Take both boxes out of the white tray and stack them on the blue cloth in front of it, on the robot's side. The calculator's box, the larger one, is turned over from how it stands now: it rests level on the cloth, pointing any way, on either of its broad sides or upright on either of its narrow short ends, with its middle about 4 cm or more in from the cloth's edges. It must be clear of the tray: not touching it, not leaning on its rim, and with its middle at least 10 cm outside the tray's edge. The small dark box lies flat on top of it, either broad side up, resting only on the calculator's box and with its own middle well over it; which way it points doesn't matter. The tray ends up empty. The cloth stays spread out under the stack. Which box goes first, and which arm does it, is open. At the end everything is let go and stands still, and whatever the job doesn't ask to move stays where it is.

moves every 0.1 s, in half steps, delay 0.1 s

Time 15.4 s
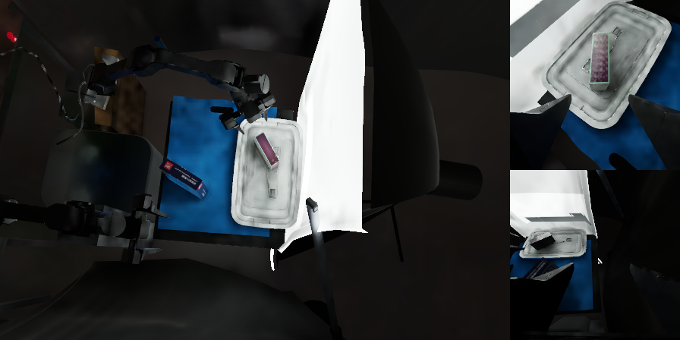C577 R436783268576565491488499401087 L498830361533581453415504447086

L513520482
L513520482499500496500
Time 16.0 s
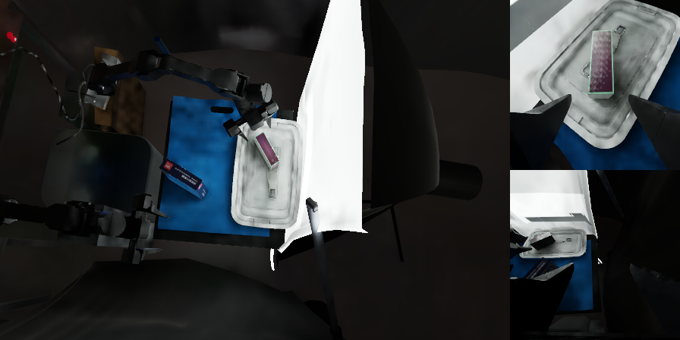C577 R436783268576565491488499401087 L501837356535580452415506448086

L512522486
L512524486
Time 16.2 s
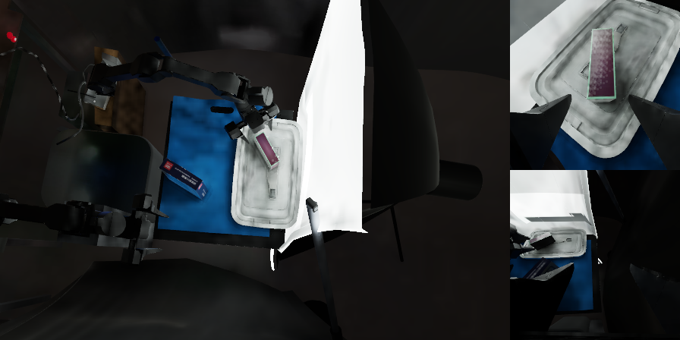C577 R436783268576565491488499401087 L502839355535580452415506448086

L512522486
L506514492500500500476
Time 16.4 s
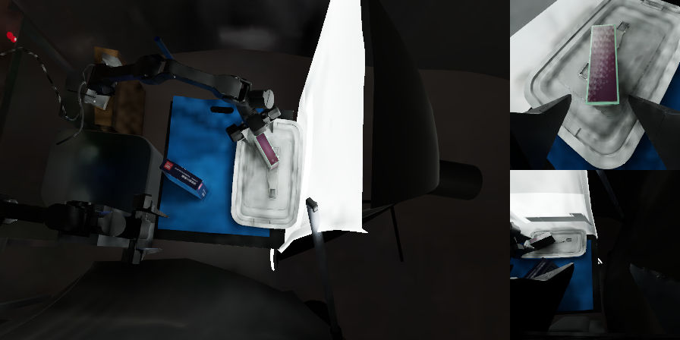C577 R436783268576565491488499401087 L503842353535580452415506448086

L500504497500502500476
L497498500499502501478
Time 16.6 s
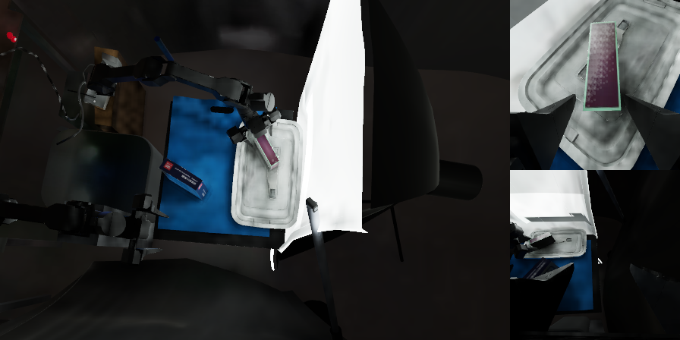C577 R436783268576565491488499401087 L503842352535581452415506448052

hold
L497498500497502503464
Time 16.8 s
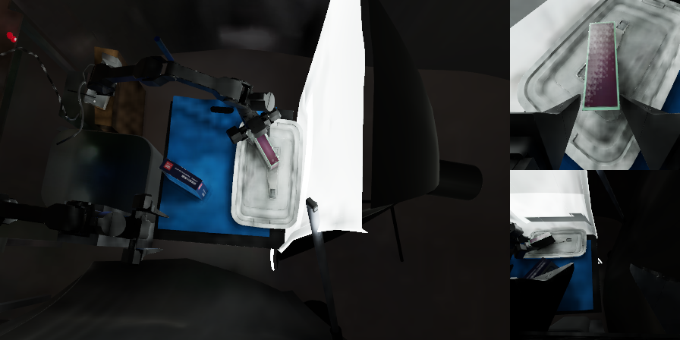C577 R436783268576565491488499401087 L503842352534580451415505448045

L496500498498502504477
L499498499499502501483
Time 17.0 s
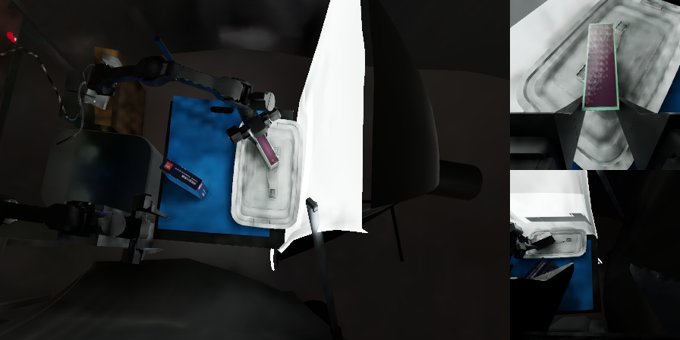C577 R436783268576565491488499401087 L503842353533580451414504449028

L500500500500500500495
L498472507500500497494
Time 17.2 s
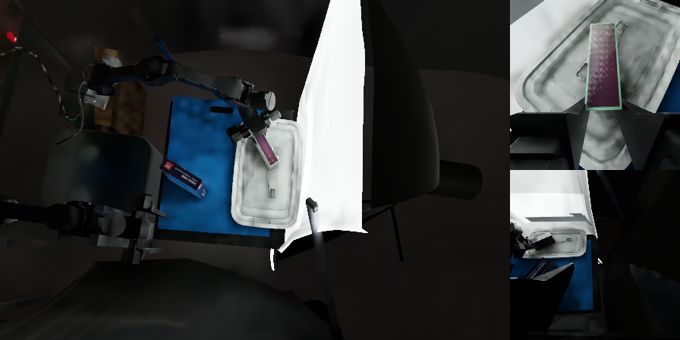C577 R436783268576565491488499401087 L503842353533580450414503449028

L495446513500500494494
L493428515500500492504
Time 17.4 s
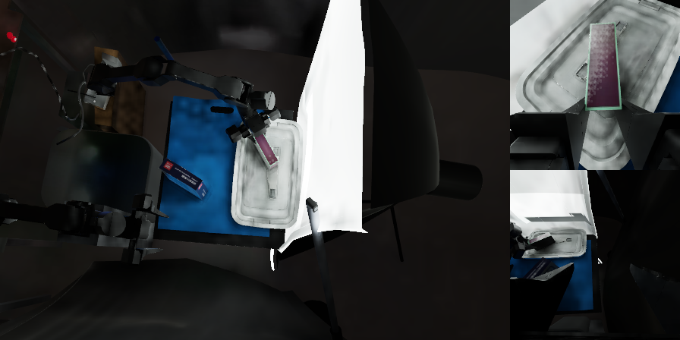C577 R436783268576565491488499401087 L502838353533580451414504449028

L494426517500500492500
L494456508
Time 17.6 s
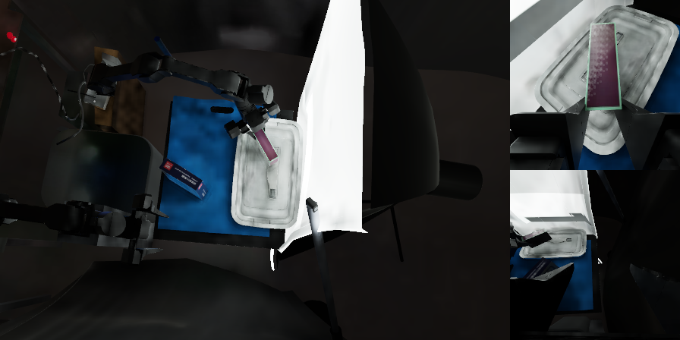C577 R436783268576565491488499401087 L501831355536579451414507449028

L498482504
hold
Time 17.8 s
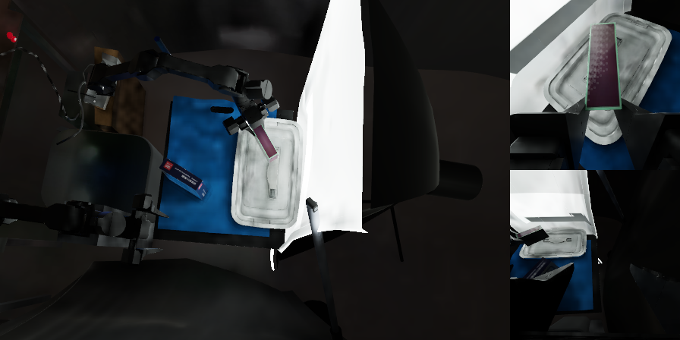C577 R436783268576565491488499401087 L501828356536579451414507449028

hold
L499486487502506487500
L498472474503514475500
